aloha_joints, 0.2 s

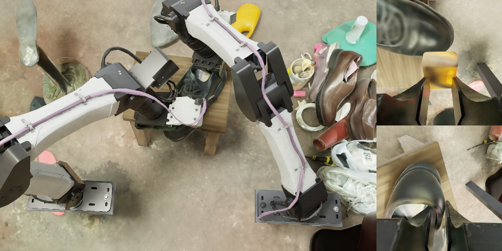R joints 38 139 119 -83 25 60, 341 -72 331, 9 -47 -88, -36 -84 41, 13. L joints -44 81 56 -49 17 50, 181 72 387, -1 -39 -92, -99 11 -4, 30. Camera -115 -15 1292, 30 2 -95, 5 -100 0
[-0.773, 1.416, 0.979, -0.847, 0.291, 0.880, 0.34, 0.658, 2.426, 2.072, -1.452, 0.437, 1.054, 0.15]

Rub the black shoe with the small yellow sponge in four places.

[-0.620, 1.435, 0.927, -0.821, 0.493, 0.822, 0.21, 0.662, 2.422, 2.156, -1.446, 0.428, 0.992, 0.00]
